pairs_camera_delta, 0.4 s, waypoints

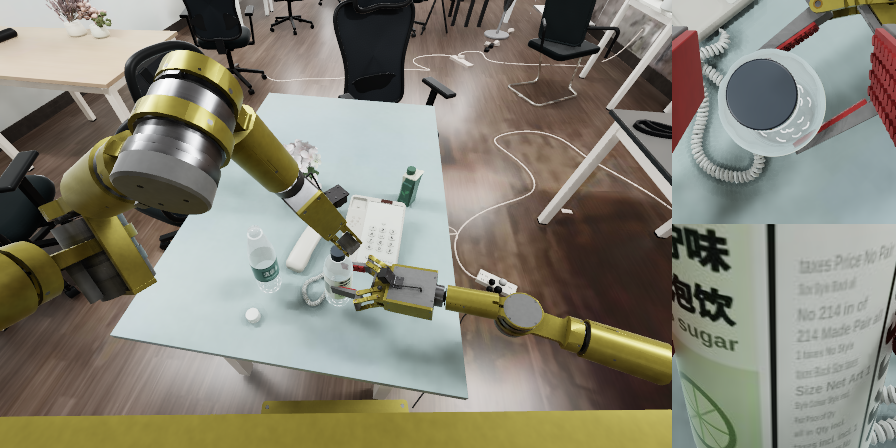R 12 119 650, -92 -10 38, 34 -71 62, 56. L 11 24 531, 34 37 86, 62 60 -51, 50. Base. Head 0 50. Camera 685, 0 -65 -76

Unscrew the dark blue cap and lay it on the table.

R: position x=+1 y=+7 z=+11 rotation rx=+0.5 ry=+0.2 rz=-0.4 grip=-42 | L: position x=-15 y=-4 z=+6 rotation rx=-1.2 ry=-0.8 rz=+5.6 grip=+1 | base forward=+0 left=+0 turn_left=+0.1
